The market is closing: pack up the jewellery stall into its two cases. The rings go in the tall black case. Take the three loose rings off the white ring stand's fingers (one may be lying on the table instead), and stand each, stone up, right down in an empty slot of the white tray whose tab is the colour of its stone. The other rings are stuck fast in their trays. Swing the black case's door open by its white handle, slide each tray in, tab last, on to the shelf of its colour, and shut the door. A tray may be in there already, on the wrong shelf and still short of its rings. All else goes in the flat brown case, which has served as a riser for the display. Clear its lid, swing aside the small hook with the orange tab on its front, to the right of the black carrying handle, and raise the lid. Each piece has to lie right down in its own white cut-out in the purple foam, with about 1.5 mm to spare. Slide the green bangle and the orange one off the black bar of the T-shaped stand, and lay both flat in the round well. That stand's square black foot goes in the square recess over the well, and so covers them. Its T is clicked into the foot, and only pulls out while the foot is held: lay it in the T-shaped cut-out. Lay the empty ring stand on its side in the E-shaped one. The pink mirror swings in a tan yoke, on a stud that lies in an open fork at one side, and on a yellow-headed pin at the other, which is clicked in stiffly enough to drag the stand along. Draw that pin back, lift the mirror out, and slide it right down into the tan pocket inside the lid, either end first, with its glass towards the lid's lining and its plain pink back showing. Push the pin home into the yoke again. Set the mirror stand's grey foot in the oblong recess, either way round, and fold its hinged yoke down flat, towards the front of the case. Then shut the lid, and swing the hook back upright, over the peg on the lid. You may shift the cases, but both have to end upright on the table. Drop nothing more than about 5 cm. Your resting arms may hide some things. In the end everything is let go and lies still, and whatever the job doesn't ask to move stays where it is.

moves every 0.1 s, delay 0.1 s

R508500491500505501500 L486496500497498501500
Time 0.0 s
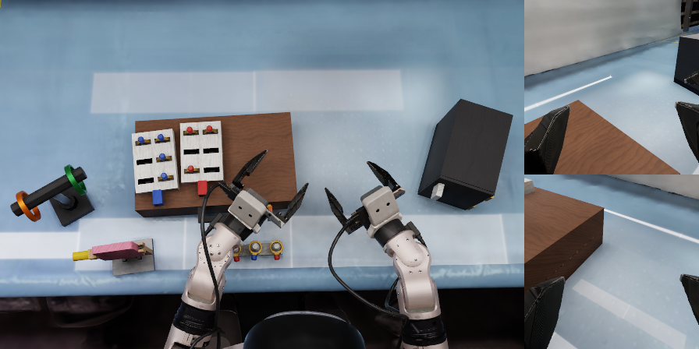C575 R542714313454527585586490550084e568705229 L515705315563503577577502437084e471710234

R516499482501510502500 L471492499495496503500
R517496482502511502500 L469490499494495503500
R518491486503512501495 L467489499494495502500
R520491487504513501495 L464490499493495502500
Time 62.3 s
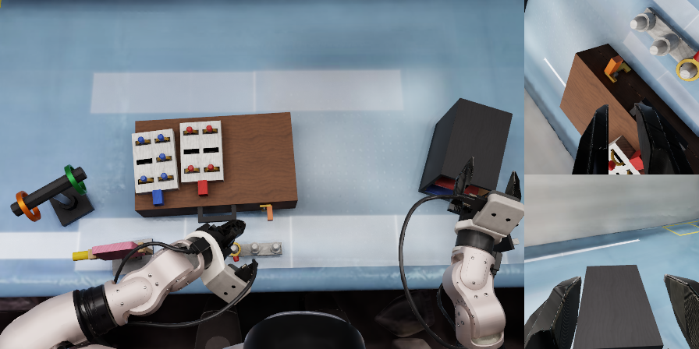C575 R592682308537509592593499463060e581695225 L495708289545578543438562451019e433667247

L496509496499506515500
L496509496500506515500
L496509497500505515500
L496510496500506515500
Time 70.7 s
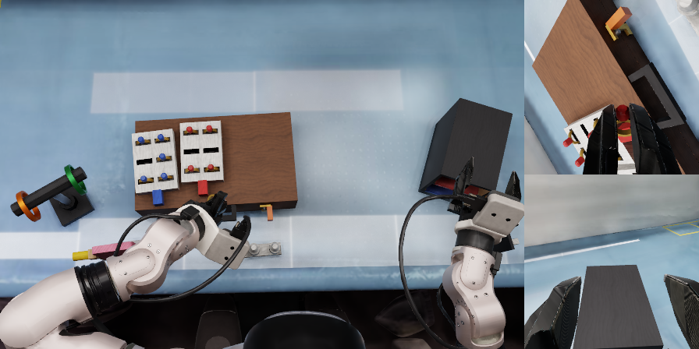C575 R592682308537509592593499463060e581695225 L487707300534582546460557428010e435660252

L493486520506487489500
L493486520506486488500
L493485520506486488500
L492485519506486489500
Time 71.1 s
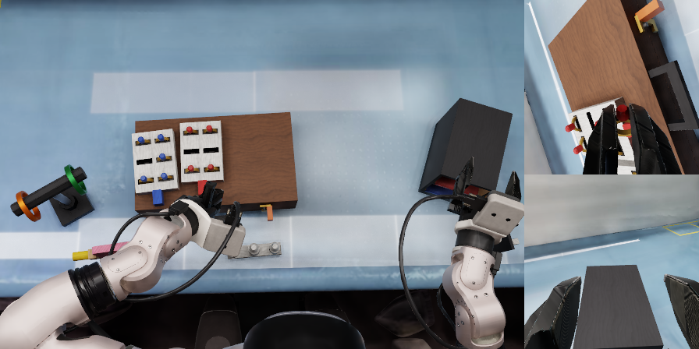C575 R592682308537509592593499463060e581695225 L487706303538577551476562425010e434660251

L492485519506486490500
L492486519506487490500
L491487519506486489500
L491487518506487489500
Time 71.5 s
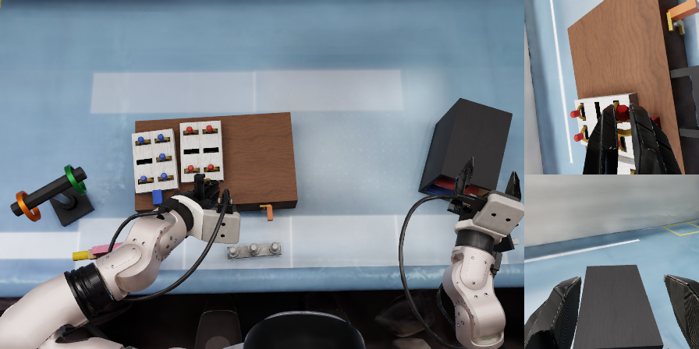C575 R592682308537509592593499463060e581695225 L485704307540571558496565424010e434660250

L492486517506487489500
L492486517506487490500
L492487517506487490500
L491488517506487490500
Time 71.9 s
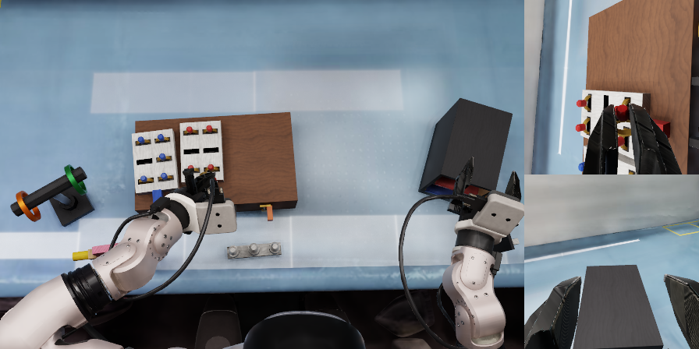C575 R592682308537509592593499463060e581695225 L484703310539564566517566427010e433661249

L492488517506487490500
L493487516506487489500
L494487516506487489500
L493488516506487489500e500510500
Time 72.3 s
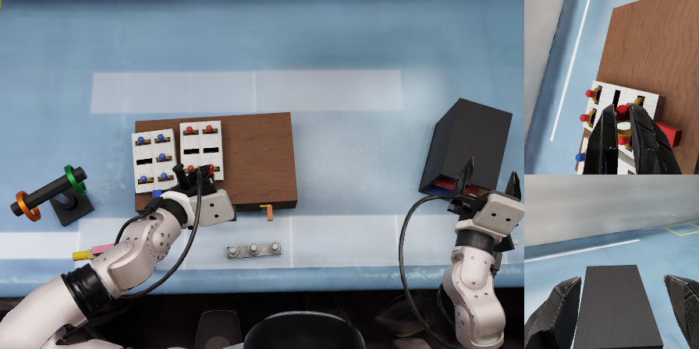C575 R592682308537509592593499463060e581695225 L482702313537558572534564431010e433662249

L493488516506487489500e500511500
L492487516507487489500
L491484517508486490500
L492487515507487489500
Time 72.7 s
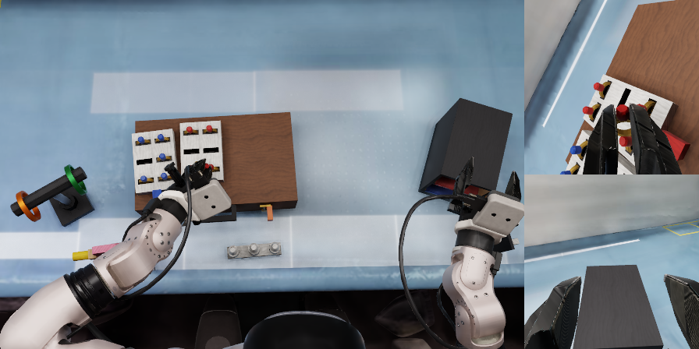C575 R592682308537509592593499463060e581695225 L481702316534552579552559438010e433666249

L492488515506487489500
L492489514506487489500
L493489514506487489500
L492489513506487490500
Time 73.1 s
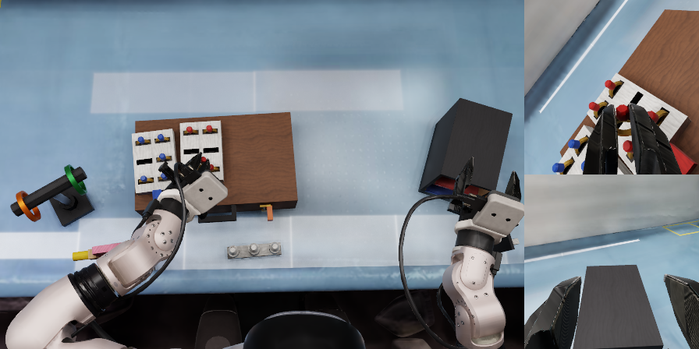C575 R592682308537509592593499463060e581695225 L480702319528546584568552448010e434669249

L491489513506487490500
L491490513506487490500
L491490513506487489500
L492490512506487489500
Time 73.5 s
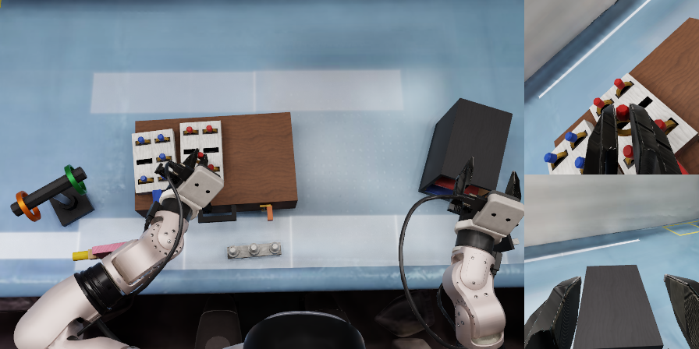C575 R592682308537509592593499463060e581695225 L478703321522541589580544460010e435673250

L491490512506487490500
L492491511506488490500
L490492511506487490500
L491492511506487489500
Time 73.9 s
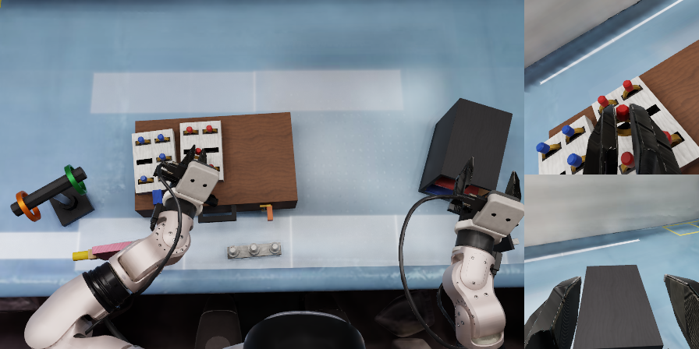C575 R592682308537509592593499463060e581695225 L477703323514537592590533473010e436677250

L491492511506487489500
L490492511506487490500
L490493510506486490500
L490494509506487490500
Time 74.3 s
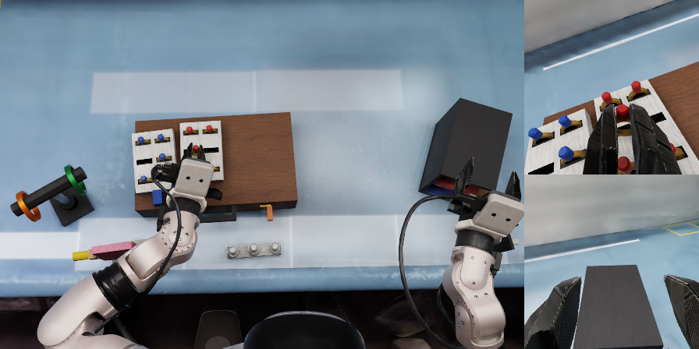C575 R592682308537509592593499463060e581695225 L476705325506534594597521487010e438682250

L490496508506487490500
L490496507506488491500
L491495507506489492500
L492492506505493496500
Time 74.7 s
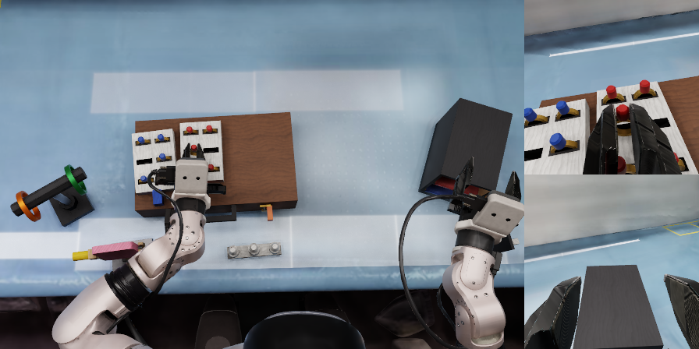C575 R592682308537509592593499463060e581695225 L475707326497532595600508500010e441687250

L494491506505496499500
L495491504504498501500
L495490504504498502500
L495491504503499502500
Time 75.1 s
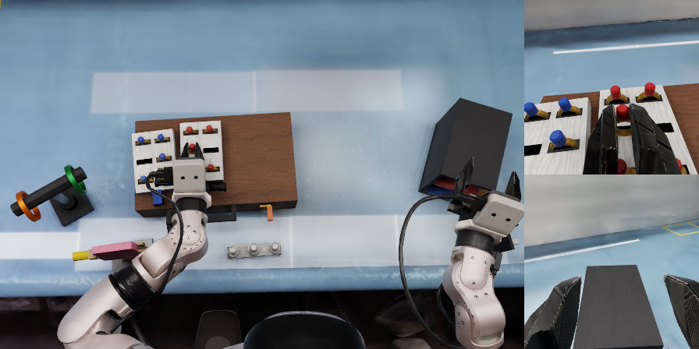C575 R592682308537509592593499463060e581695225 L474707326494531595600504504010e442689250

L496491504503499502500
L497491504503499501500
L498493503
L499496502
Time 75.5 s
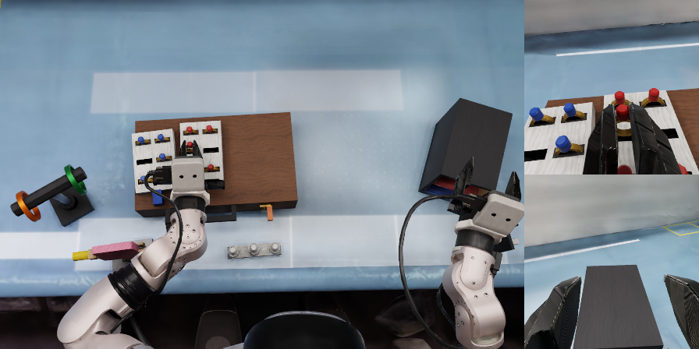C575 R592682308537509592593499463060e581695225 L473706327493529595600506505010e442689250

L500498501
hold
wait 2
L500505499
L499509499501499500500
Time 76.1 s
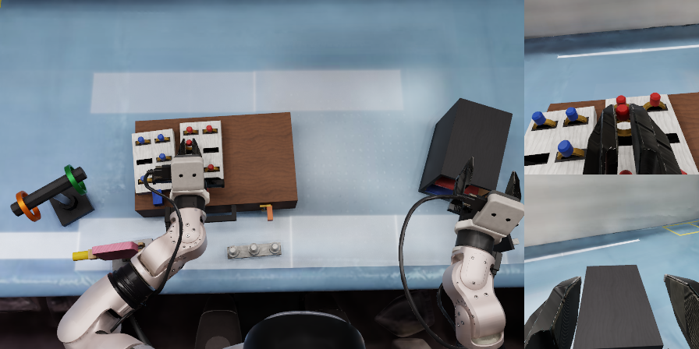C575 R592682308537509592593499463060e581695225 L473705327493528596600506506010e442689251

L499509499
L500510498
L501510498
L502511498
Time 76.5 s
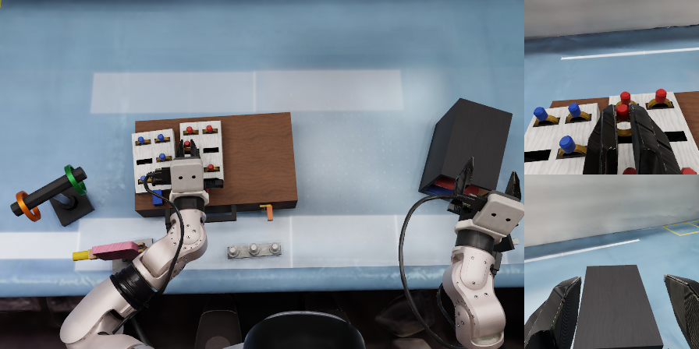C575 R592682308537509592593499463060e581695225 L472707327491527596599506508010e443690250

L502511499
L502514498
L502515498
L502515496497501500500
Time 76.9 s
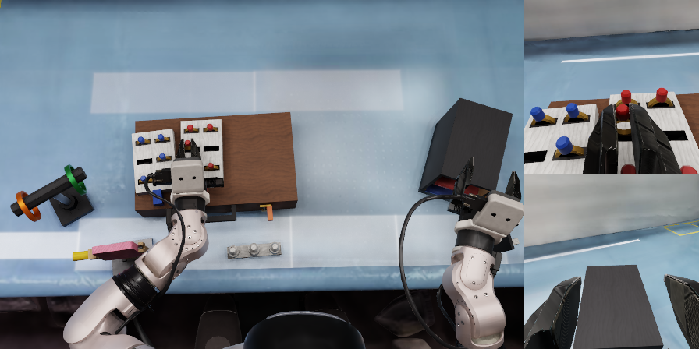C575 R592682308537509592593499463060e581695225 L472707328490524597600505509010e443691250

L501515496496501500500
L501515495496501501500
L501512496496501501500
L501511496496501501500
